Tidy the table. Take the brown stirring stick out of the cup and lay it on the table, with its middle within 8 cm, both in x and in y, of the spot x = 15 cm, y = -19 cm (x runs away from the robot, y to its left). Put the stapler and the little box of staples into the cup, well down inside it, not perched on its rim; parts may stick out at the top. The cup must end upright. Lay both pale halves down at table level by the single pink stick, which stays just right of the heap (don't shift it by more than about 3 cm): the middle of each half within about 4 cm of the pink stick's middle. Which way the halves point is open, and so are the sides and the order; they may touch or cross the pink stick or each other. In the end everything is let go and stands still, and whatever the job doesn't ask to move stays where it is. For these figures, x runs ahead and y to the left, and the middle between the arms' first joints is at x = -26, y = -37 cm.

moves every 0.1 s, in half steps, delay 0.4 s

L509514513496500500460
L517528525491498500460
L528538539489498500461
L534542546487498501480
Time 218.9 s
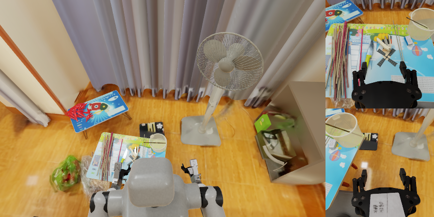C556 R548825343483557580598499521070e574755218 L439820337507554584600501491070e426753208

L530538544489498500491
L531536547489498500500
L531544547487498501500
L533540548487498499500
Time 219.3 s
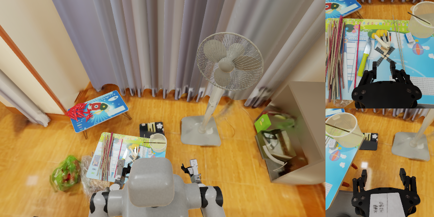C556 R548825343483557580598499521070e574755218 L442827341506561579600501492025e428761214

L533540548487498499500
L533544548487498501500
L533542548488498501500
L533542548487498501500e511534573
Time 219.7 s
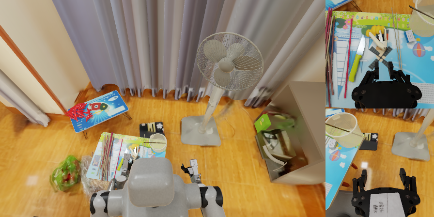C556 R548825343483557580598499521070e574755218 L448836349505568573600500494020e433773225

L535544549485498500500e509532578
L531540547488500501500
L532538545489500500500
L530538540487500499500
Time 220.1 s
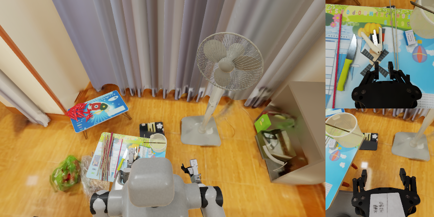C556 R548825343483557580598499521070e574755218 L454845358503575566600500495020e438781238

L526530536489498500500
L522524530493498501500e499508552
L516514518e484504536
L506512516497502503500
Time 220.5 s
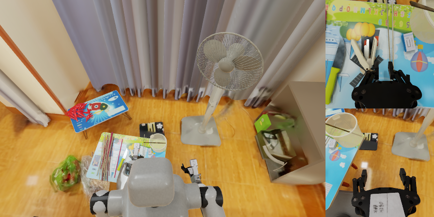C556 R548825343483557580598499521070e574755218 L460853366502581558600500496020e441785251

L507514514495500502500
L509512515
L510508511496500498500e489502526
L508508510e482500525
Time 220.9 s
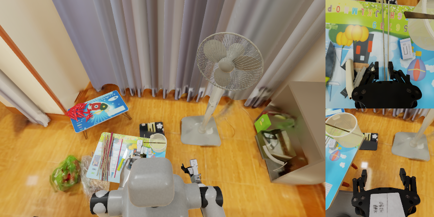C556 R548825343483557580598499521070e574755218 L464857371502584555600499497020e442787260

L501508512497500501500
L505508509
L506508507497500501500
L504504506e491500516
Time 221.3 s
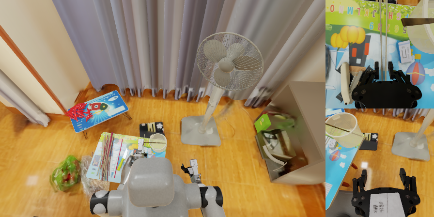C556 R548825343483557580598499521070e574755218 L466860373502585552600499498020e442787265

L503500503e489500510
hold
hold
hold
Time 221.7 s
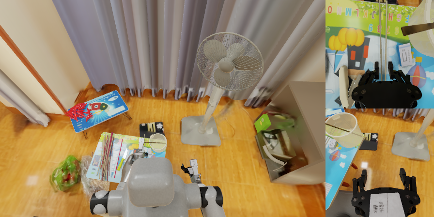C556 R548825343483557580598499521070e574755218 L466862375502586551600500498020e441787268

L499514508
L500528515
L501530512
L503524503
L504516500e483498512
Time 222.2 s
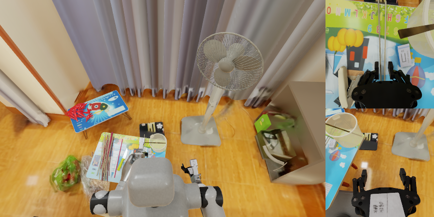C556 R548825343483557580598499521070e574755218 L467862375502586550600500497020e440787269

L504512500e481498513
L497508503
L498506499
L499506497500500500495
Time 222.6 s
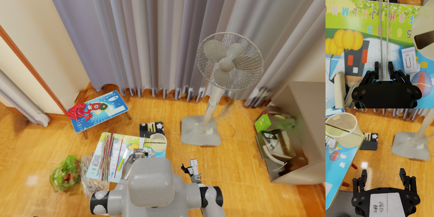C556 R548825343483557580598499521070e574755218 L466867377501586551600500498020e440787273

L500506496498500499495
L500508496497500501494
L500506496497500501494e483498508
L501506494498500499495e483498508
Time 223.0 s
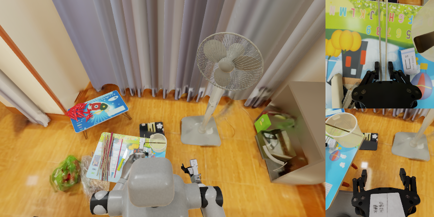C556 R548825343483557580598499521070e574755218 L467868378501586551600500498020e437787274

L500506496499502502495
L500504496500502500495
L502504496498500499495
L502502496498500499495
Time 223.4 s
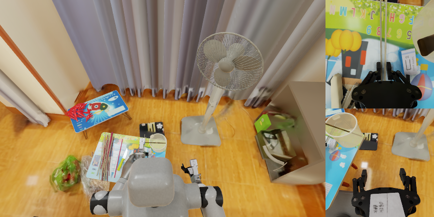C556 R548825343483557580598499521070e574755218 L467868378501586551600499499012e436787275

L499502497500500500495
L499502497500500500496
L499480497500500500507
L501458498
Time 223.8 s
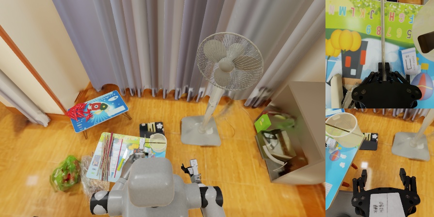C556 R548825343483557580598499521070e574755218 L467869378501586551600500498006e435786275

L499440506
L498434510
L499458508
L499480508
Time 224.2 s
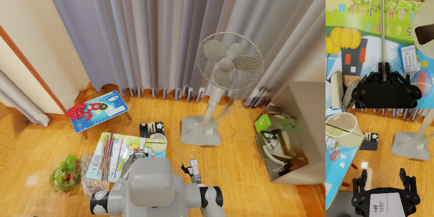C556 R548825343483557580598499521070e574755218 L467868376501587549600500497006e435786275

L498494505
L498494505
L498494505
L498494505
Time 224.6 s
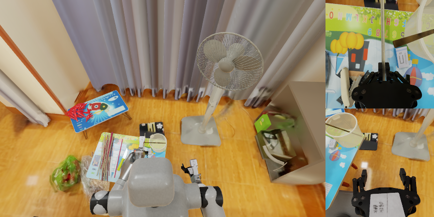C556 R548825343483557580598499521070e574755218 L467859376502587550600500497006e435787273

L498494505
L498496504
hold
hold
hold
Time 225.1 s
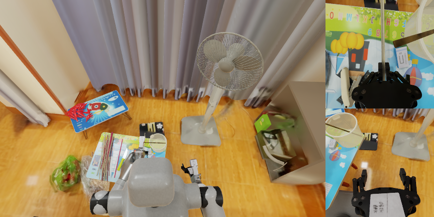C556 R548825343483557580598499521070e574755218 L467858377502587550600500497006e435787272

L478500499
L456500496
L434500490499502502500
L428500485
L431500487
L431502487500502500500
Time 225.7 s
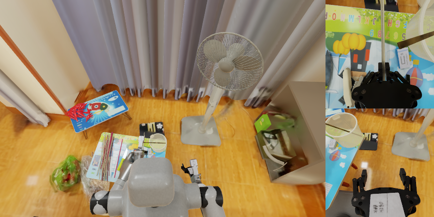C556 R548825343483557580598499521070e574755218 L464858377502586551600500498006e433786272

L431502487
L424500488
L427500487499502502500
L425500486
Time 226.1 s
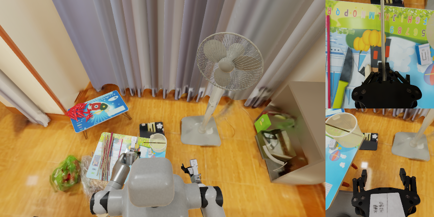C556 R548825343483557580598499521070e574755218 L451857375502586551600500496006e424785269

L427500487500502500500
L429500488
L425500486499502502500
L425502486
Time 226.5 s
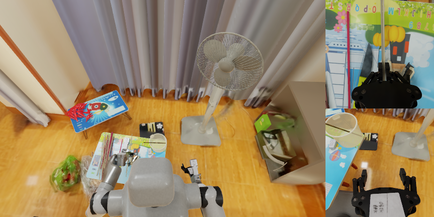C556 R548825343483557580598499521070e574755218 L439857373503586551600500495006e415782266

L431516487
L444526488
L456530487497502501500
L466524489
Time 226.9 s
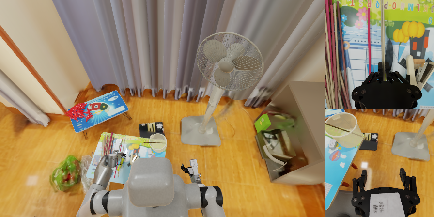C556 R548825343483557580598499521070e574755218 L423857371504586551600500494006e405777263

L481514494
L495516496
L503522499
L503526497
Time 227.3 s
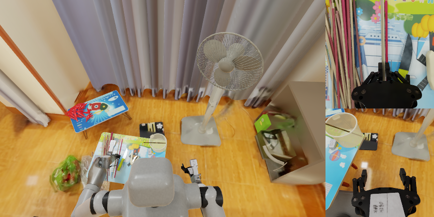C556 R548825343483557580598499521070e574755218 L414860369504586551600500493006e401774263

L506520496
L506518496
L505518498
L505518498
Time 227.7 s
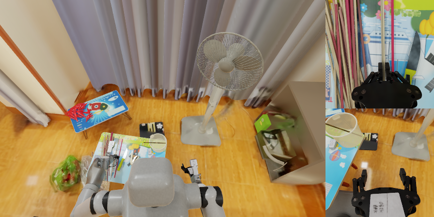C556 R548825343483557580598499521070e574755218 L410863369503586551600501493006e400774264

L505514498
L506510496498500499514
L505508498498500499507
L505506498
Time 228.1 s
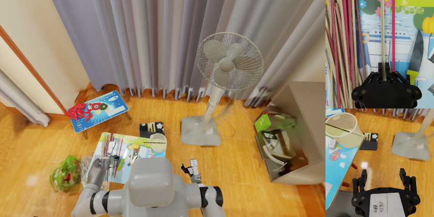C556 R548825343483557580598499521070e574755218 L410866369503586551600501493006e401774265

L505504498
L506504496
L506504496
L505502498
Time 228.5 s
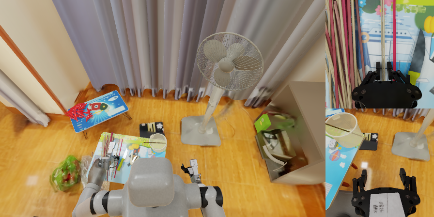C556 R548825343483557580598499521070e574755218 L410868369503586550600500493014e401775265

hold
hold
hold
hold
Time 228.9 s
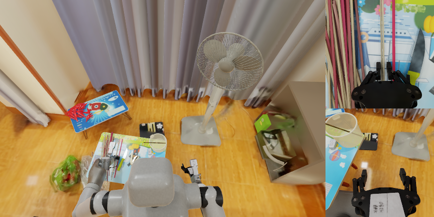C556 R548825343483557580598499521070e574755218 L411868369503587550600500493013e401775265

L500478500497510501500
L501456498496518505500
L505428509494528508509
L517416510491534509509
L538420522491536511507
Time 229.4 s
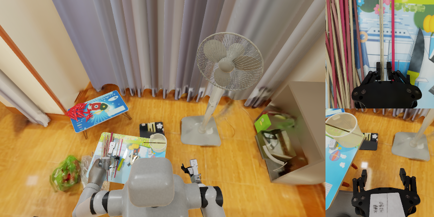C556 R548825343483557580598499521070e574755218 L411868369503587550600500493013e402775265

L558434526491536511500
L570450529492534507500
L564460529494532508500
L547472521495524506500
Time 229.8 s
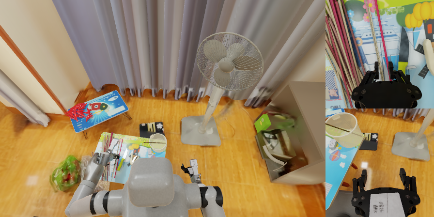C556 R548825343483557580598499521070e574755218 L414855368509590542596504472021e394769269

L553470524493524506500
L560468523492526507500
L553470524495522506500
L551472523495522506500
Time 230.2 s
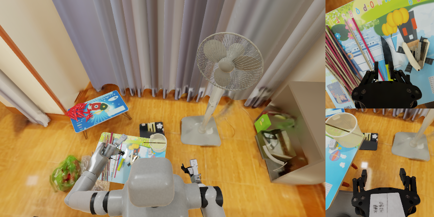C556 R548825343483557580598499521070e574755218 L427847372512594533587507451022e392766280

L556472523492526507500e508464576
L551472523496524505500e508464569
L547470523495524506500
L554472522491526509500
